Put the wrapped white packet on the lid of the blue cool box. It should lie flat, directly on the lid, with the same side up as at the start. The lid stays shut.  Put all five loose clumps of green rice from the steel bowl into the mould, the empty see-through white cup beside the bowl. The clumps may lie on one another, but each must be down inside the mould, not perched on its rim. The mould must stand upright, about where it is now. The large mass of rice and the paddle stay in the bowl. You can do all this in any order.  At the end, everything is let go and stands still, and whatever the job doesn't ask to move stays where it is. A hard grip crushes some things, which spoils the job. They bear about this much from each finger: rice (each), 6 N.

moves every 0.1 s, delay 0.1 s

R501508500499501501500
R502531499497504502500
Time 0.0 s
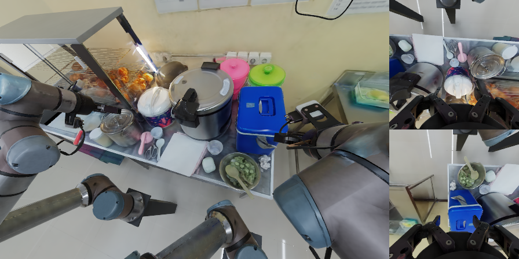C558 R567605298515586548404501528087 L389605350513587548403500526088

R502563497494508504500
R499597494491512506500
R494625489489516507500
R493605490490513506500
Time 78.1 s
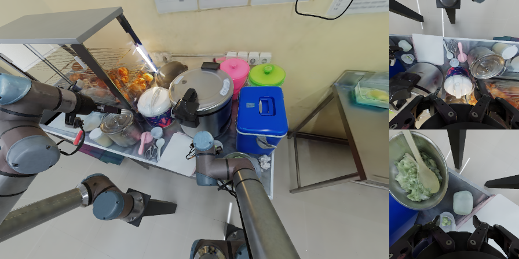C558 R495686314506599511404509473087 L389605350513587548403500526088

R487499480490493496500
R493499490495496498500
R496499496497498499500
R498500499
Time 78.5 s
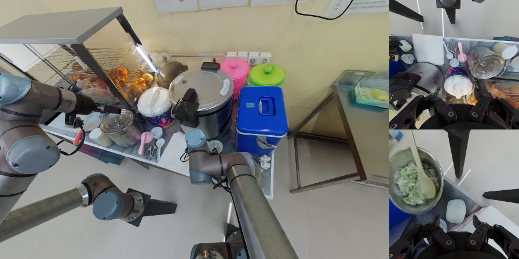C558 R492685309508600503406509467087 L389605350513587548403500526088

hold
hold
hold
hold
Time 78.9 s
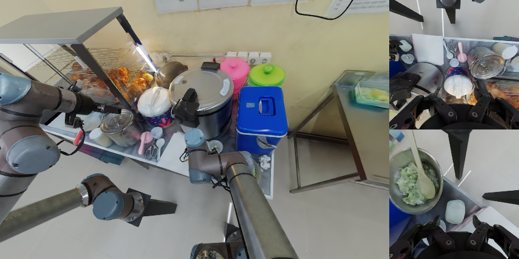C558 R492685309509600502406509466087 L389605350513587548403500526088

R501505500
R501511500
R502516500
R502520499
R503522499
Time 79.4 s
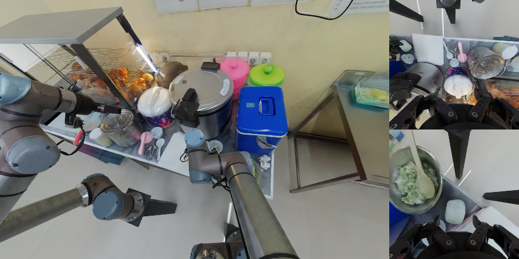C558 R492688309509600503406509466087 L389605350513587548403500526088

R503523499
R503524499
R503524499
R503524499
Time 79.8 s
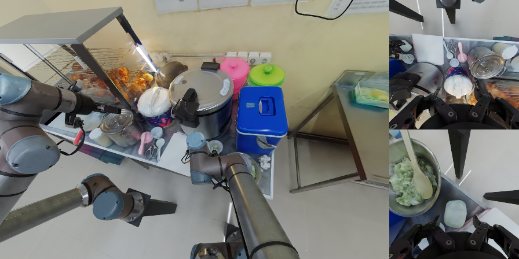C558 R492692309509600503406509466087 L389605350513587548403500526088

R503524499
R503524499
R503524499
R502522500
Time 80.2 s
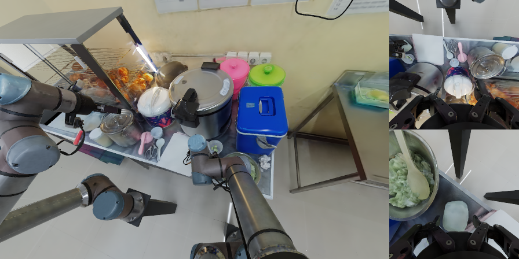C558 R493698309509600503406509466087 L389605350513587548403500526088

R502519500
R502516499
R502512499
R502509499500501500478
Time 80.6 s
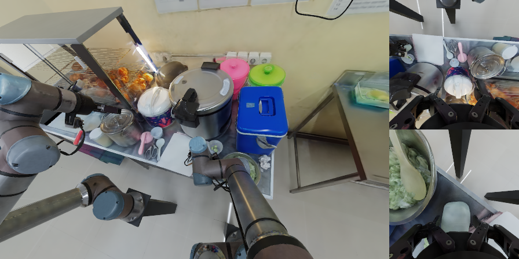C558 R493703310509600503406509466087 L389605350513587548403500526088

R501506499500501500478
R501504499500501500478
R501503499
R500503498500500500491
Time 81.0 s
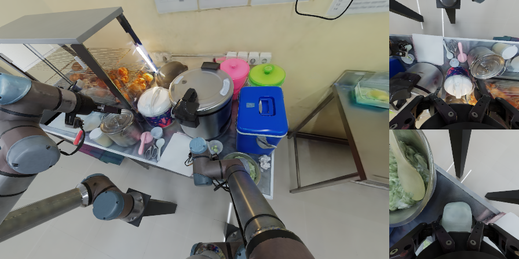C558 R493704310509600503406509466066 L389605350513587548403500526088

R501500497
R501500497
R501500497
R501500497
R500500497
R500497498
R500495498
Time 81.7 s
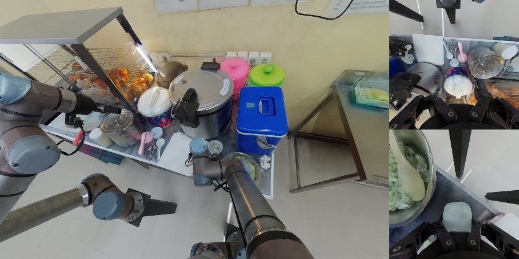C558 R493704309509600503406509466066 L389605350513587548403500526088

R499489499
R499484499
R499485500
R498482501
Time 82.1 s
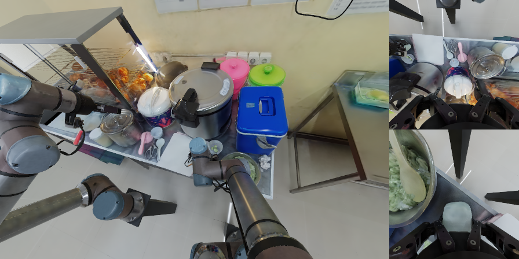C558 R493702309509600502406509466066 L389605350513587548403500526088

R498480501
R498478501
R498476501
R498481502
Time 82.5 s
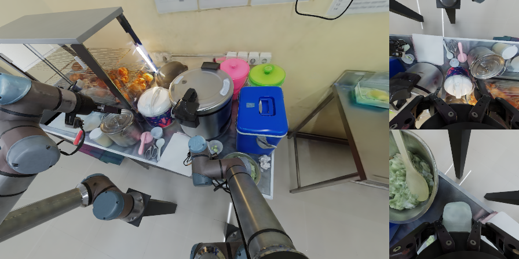C558 R493697308509600502406509466066 L389605350513587548403500526088

R498486502
R499491502
R499495502
R500497502
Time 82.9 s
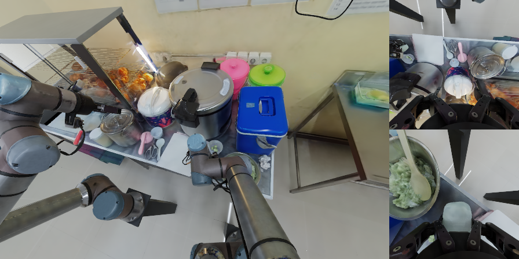C558 R493694308509600502406509466066 L389605350513587548403500526088

R500498502
R500499502
R500499501
hold
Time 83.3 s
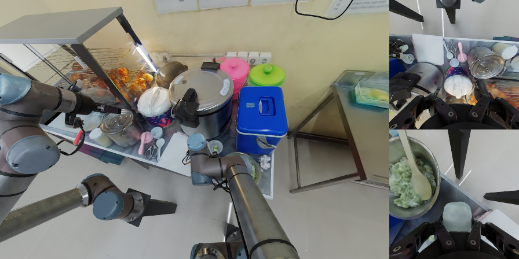C558 R492694309509600503406509466066 L389605350513587548403500526088

hold
R503494504500501500500
R513478514501504499500
R529454527501508498500
R548426537502513497500
R565399541503517497500
R555414531502515497500
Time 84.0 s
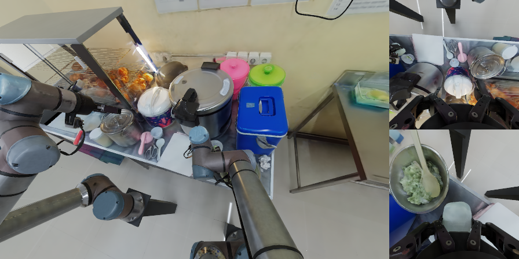C558 R498684315510599503405511472066 L389605350513587548403500526088

R563400524502517497500
R567391514502517496500
R554412508502514497500
R555408500502514497500
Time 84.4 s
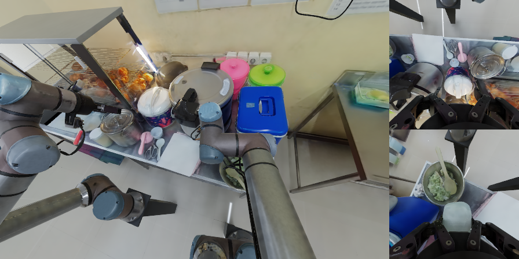C558 R515657322514599504402514487066 L389605350513587548403500526088

R549415493502513497500
R541428491501511498500
R529449492501508498500
R518469494500505499500
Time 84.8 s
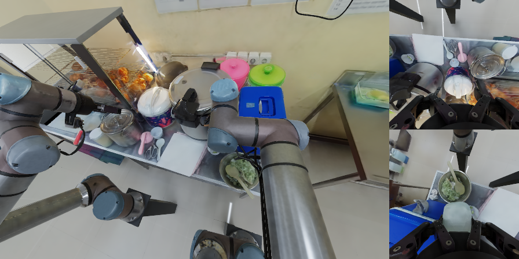C558 R526638321516599504401516497066 L389605350513587548403500526088

R509484496
R505493498
R502497499
R501499499
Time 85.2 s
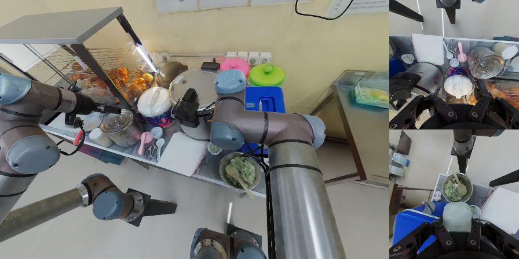C558 R528634321517598504401517500066 L389605350513587548403500526088

hold
R519495515500504499500
R563485548502513497500
R610479576503521496500
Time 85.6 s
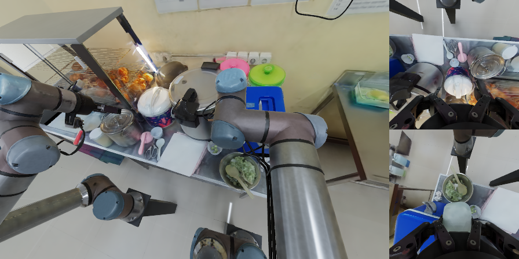C558 R531633322518598503402517502066 L389605350513587548403500526088

R602482569503519496500
R603485563503519496500
R572492541502513497500
R547496526501508498500
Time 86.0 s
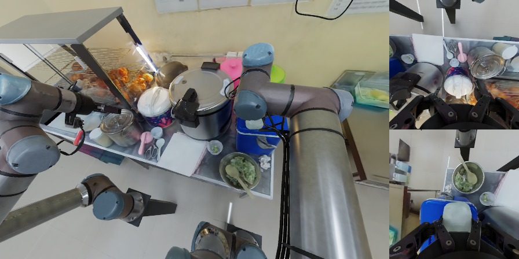C558 R555628339521598503404521518066 L389605350513587548403500526088

R527499514501505499500
R513500508
R506501504
R503501503
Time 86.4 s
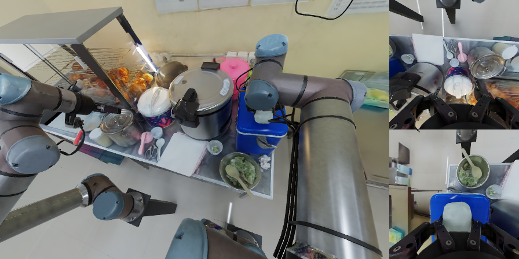C558 R562627342522597502405521522066 L389605350513587548403500526088

R501501502
hold
hold
hold
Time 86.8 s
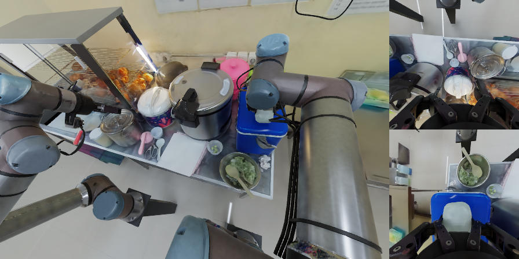C558 R562628343522597503405521523066 L389605350513587548403500526088

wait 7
R500504499
R500508499
R500511499
R500513500
R500513500
R500513500
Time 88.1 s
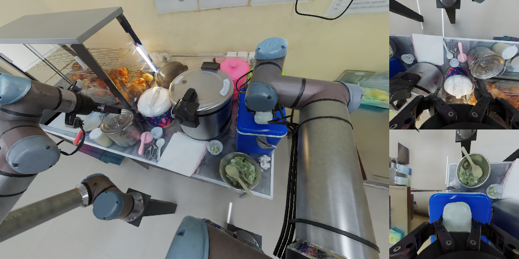C558 R562630343522597502405521523066 L389605350513587548403500526088

R500511501
R501510501
R501508501
R501506501
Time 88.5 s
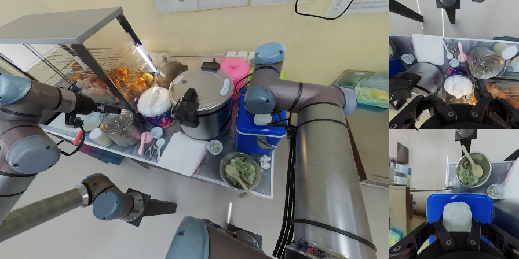C558 R562633343522597503405521523066 L389605350513587548403500526088

R501505501500500500521
R501504501499500500521
R501503501499500500521
R501502501499500500521
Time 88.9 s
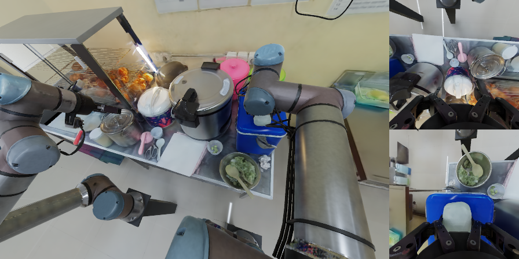C558 R562634343522597502405521522078 L389605350513587548403500526088

R501501500500500500509
hold
hold
hold
R500497500
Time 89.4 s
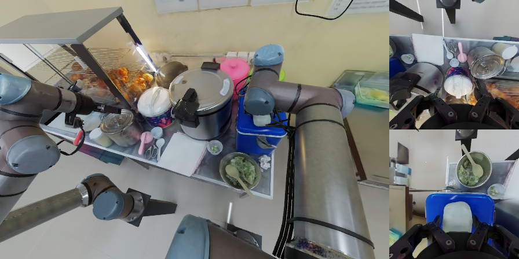C558 R562634343522597502405521522087 L389605350513587548403500526088

R499495500
R497490499
R496484499
R496485499
R495482500
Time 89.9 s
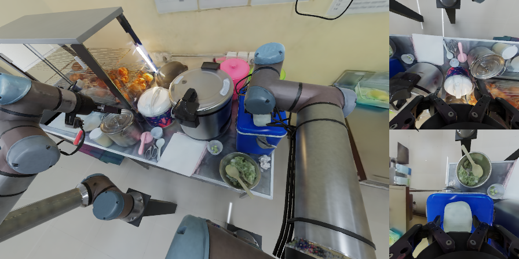C558 R562632343522597502405521522087 L389605350513587548403500526088

R495480500
R496484500
R495482499
R495481499
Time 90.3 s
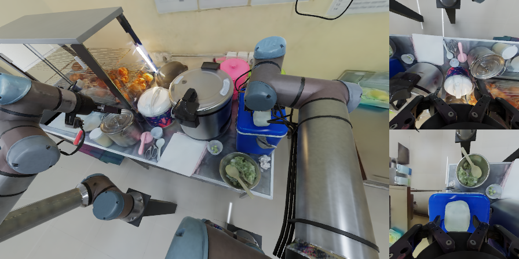C558 R561628343522597502405521522087 L389605350513587548403500526088

R496484499
R495482499
R495480499
R496484499
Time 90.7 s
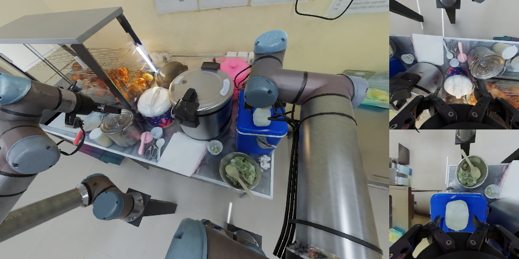C558 R560624343522597502405521522087 L389605350513587548403500526088

R495482499
R495480499
R496484499
R497488500
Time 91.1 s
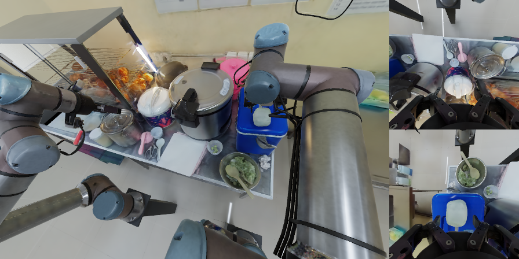C558 R559620343522597502405521522087 L389605350513587548403500526088

R498492500
R498495500
R498497500
R499498500
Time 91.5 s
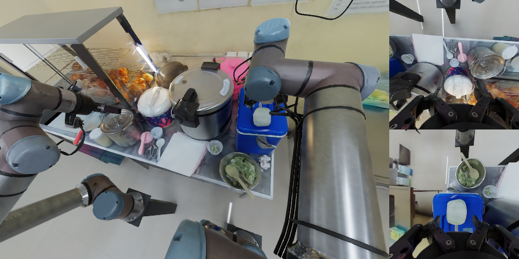C558 R559619343522597502405521522087 L389605350513587548403500526088

hold
hold
hold
hold
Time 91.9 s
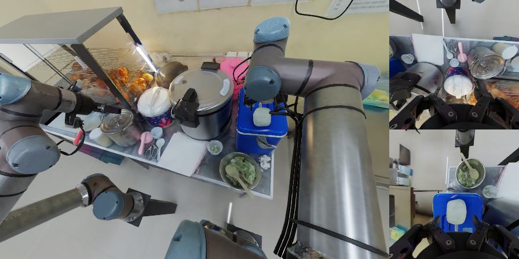C558 R558618343522597502405521522087 L389605350513587548403500526088

hold
hold
hold
hold
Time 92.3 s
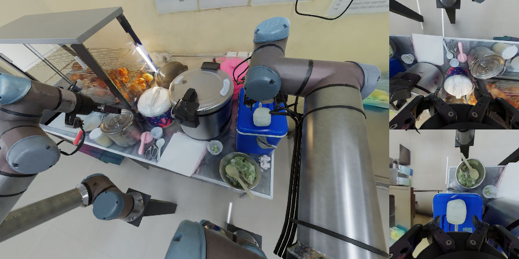C558 R558618343522597502405521522087 L389605350513587548403500526088

hold
hold
hold
hold
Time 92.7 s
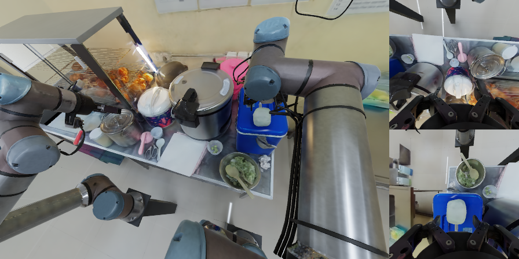C558 R558618343522597502405521522087 L389605350513587548403500526088

done
